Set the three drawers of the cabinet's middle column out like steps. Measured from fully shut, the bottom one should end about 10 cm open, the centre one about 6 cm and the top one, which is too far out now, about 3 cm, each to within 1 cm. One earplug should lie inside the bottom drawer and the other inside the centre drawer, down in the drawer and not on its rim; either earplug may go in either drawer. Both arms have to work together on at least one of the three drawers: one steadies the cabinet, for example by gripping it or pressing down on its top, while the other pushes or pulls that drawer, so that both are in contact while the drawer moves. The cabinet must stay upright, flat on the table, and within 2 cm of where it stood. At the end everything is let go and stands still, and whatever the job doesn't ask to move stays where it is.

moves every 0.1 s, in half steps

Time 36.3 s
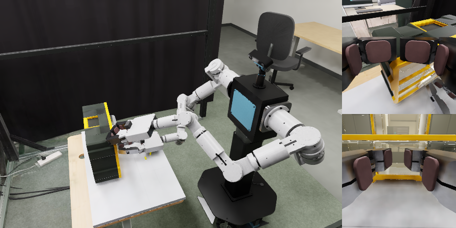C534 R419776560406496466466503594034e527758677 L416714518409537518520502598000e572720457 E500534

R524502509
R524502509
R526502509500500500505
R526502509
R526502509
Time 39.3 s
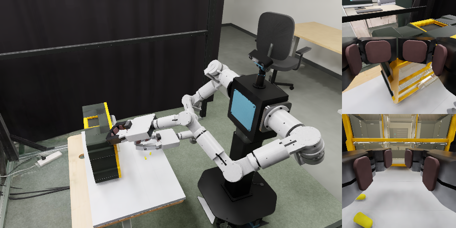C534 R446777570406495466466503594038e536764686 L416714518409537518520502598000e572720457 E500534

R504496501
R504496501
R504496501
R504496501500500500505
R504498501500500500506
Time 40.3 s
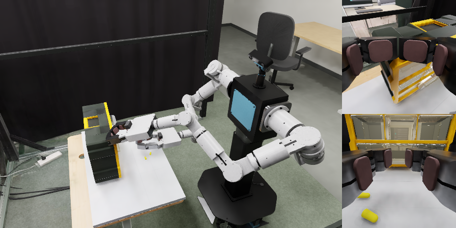C534 R448775570406496466466503594035e536764687 L416714518409537518520502598000e572720457 E500534

R504498501
R502498501
R502498501500500500508
R502500501500500500505
R500500500
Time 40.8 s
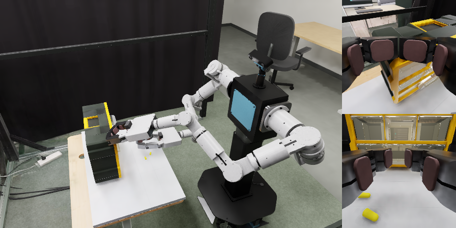C534 R448775570406496466466503594032e537764688 L416714518409537518520502598000e572720457 E500534

hold
R500500500500500500506
R500500500500500500508
hold
hold
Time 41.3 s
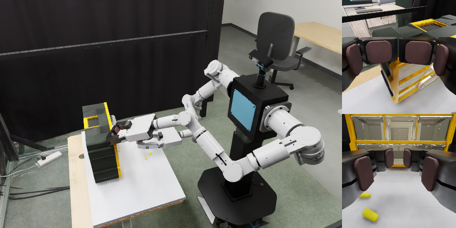C534 R448775570406496466466503594030e537764688 L416714518409537518520502598000e572720457 E500534

hold
R500500500500500500508
hold
hold
hold
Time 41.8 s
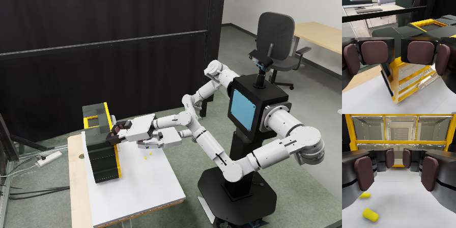C534 R448775570406496466466503594031e537764688 L416714518409537518520502598000e572720457 E500534

R500500500500500500505
R500502500500500500506
hold
hold
hold
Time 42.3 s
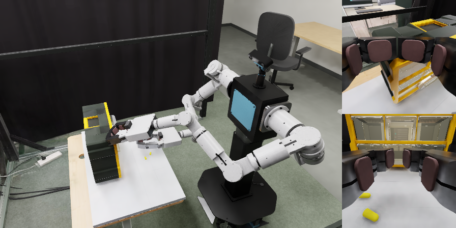C534 R448775570406496466466503594033e537764688 L416714518409537518520502598000e572720457 E500534

R500500500500500500508
hold
hold
hold
R500500500500500500505
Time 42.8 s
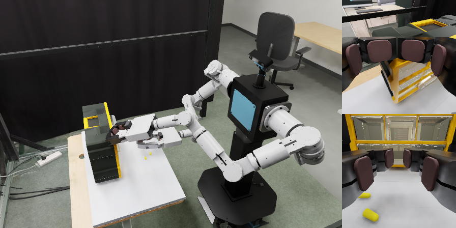C534 R448775570406496466466503594034e537764688 L416714518409537518520502598000e572720457 E500534

R500500500500500500507
hold
hold
hold
R500500500500500500509
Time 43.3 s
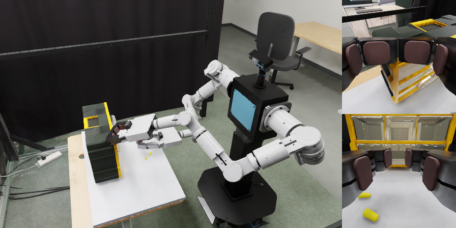C534 R448775570406496466466503594038e537764688 L416714518409537518520502598000e572720457 E500534

hold
hold
hold
R500500500500500500507
R500500500500500500505
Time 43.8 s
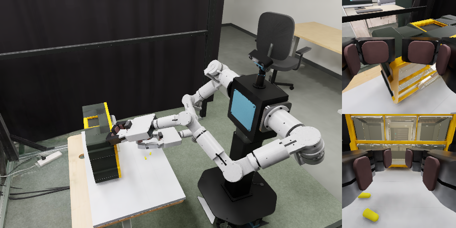C534 R448775570406496466466503594038e537764688 L416714518409537518520502598000e572720457 E500534

hold
hold
R500500500500500500505
R500500500500500500507
hold
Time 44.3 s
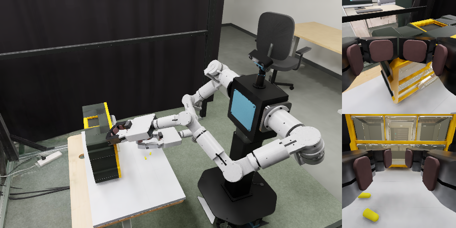C534 R448775570406496466466503594035e537764688 L416714518409537518520502598000e572720457 E500534

hold
hold
R499500502500500500508
hold
hold
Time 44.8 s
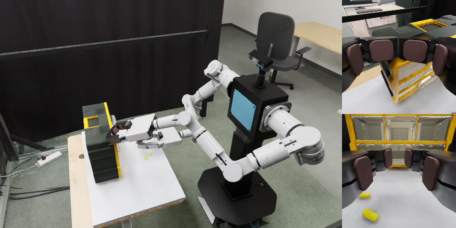C534 R448775571406496466466503594032e537764688 L416714518409537518520502598000e572720457 E500534

hold
R500502500500500500505
R500502500500500500507
hold
hold
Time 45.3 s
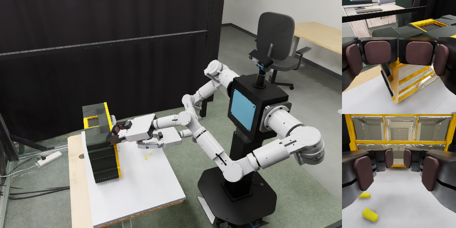C534 R448775571406496466466503594030e537764688 L416714518409537518520502598000e572720457 E500534

hold
R500500500500500500508
hold
hold
hold
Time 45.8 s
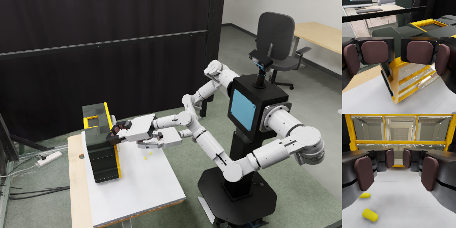C534 R448775571406496466466503594031e537764688 L416714518409537518520502598000e572720457 E500534

R500500500500500500505
R500500500500500500506
hold
hold
R500500500500500500505
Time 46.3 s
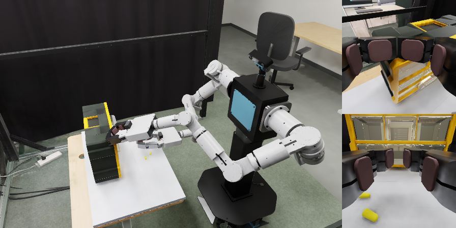C534 R448775571406496466466503594034e537764688 L416714518409537518520502598000e572720457 E500534

R500500500500500500507
hold
hold
hold
R500500500500500500508
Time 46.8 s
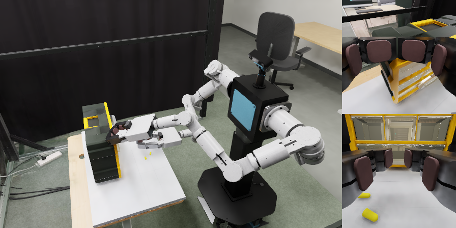C534 R448775571406496466466503594037e537764688 L416714518409537518520502598000e572720457 E500534

R500500500500500500506
hold
hold
hold
R500502500500500500506
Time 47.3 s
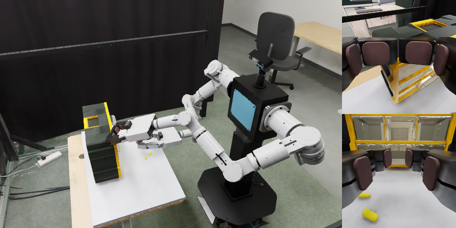C534 R448775571406496466466503594038e537764688 L416714518409537518520502598000e572720457 E500534

hold
hold
hold
R500500500500500500509
hold
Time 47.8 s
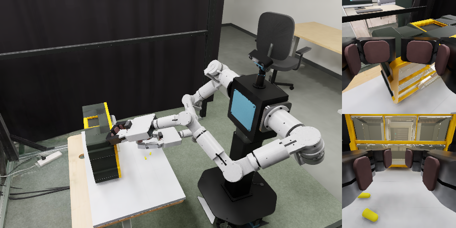C534 R448775571406496466466503594037e537764688 L416714518409537518520502598000e572720457 E500534

hold
hold
R500500500500500500506
R500500500500500500507
hold
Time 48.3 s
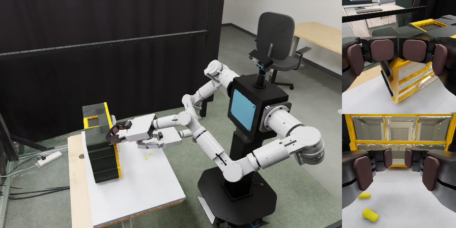C534 R448775571406496466466503594033e537764688 L416714518409537518520502598000e572720457 E500534

hold
hold
R500500500500500500506
hold
hold
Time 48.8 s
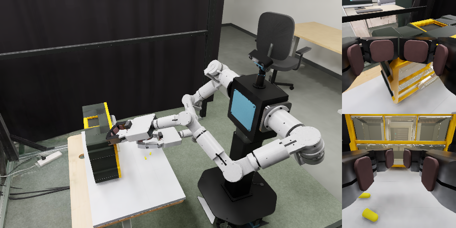C534 R448775571406496466466503594030e537764688 L416714518409537518520502598000e572720457 E500534

hold
R500500500500500500508
hold
hold
hold
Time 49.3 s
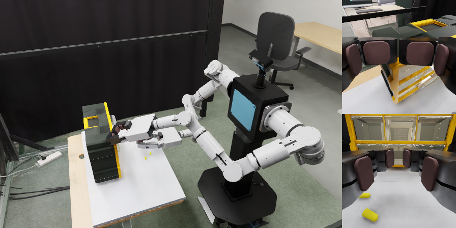C534 R448775571406496466466503594030e537764688 L416714518409537518520502598000e572720457 E500534

R500500500500500500505
R500500500500500500507
hold
hold
hold
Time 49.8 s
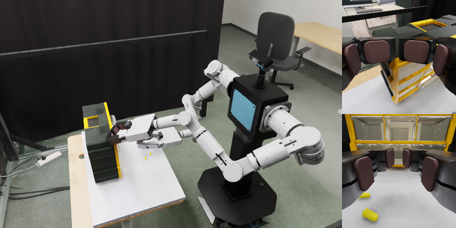C534 R448775571406496466466503594032e537764688 L416714518409537518520502598000e572720457 E500534

R501502498500500500509
hold
hold
hold
R500500500500500500505
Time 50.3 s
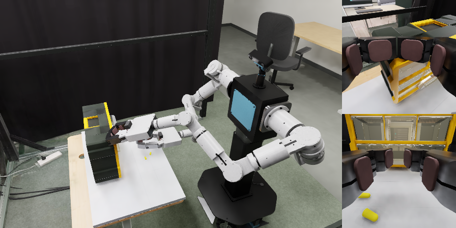C534 R448775571406496466466503594036e537764688 L416714518409537518520502598000e572720457 E500534

R500500500500500500506
hold
hold
hold
R500500500500500500510
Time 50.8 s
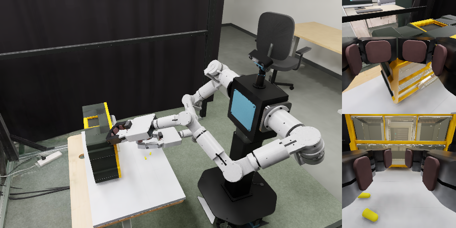C534 R448775571406496466466503594038e537764688 L416714518409537518520502598000e572720457 E500534

hold
hold
hold
R500500500500500500507
R500500500500500500505
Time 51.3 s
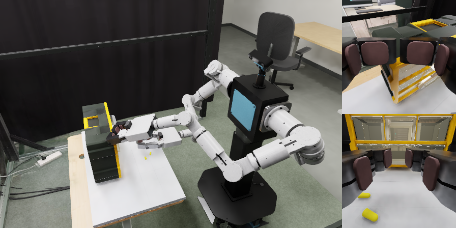C534 R448775571406496466466503594038e536764688 L416714518409537518520502598000e572720457 E500534

R489504496
R477506492
R475506493500500500506
R475506493499500502507
R476506491
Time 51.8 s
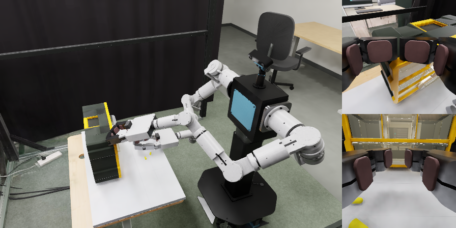C534 R443777569406495466466502594033e535763686 L416714518409537518520502598000e572720458 E500534

R474504491
R474504491500500500505
R476506491500502500508
R476504491
R474502489
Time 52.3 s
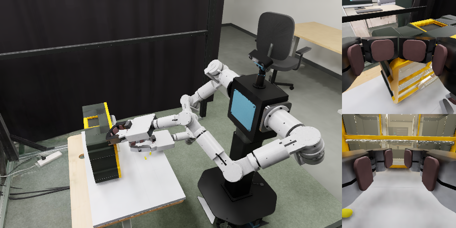C534 R436778567406495467467502594032e533762683 L416714518409537518520502598000e572720458 E500534

R474504491
R477502492500500500506
R477502492500500500506
R476502491
R477502492
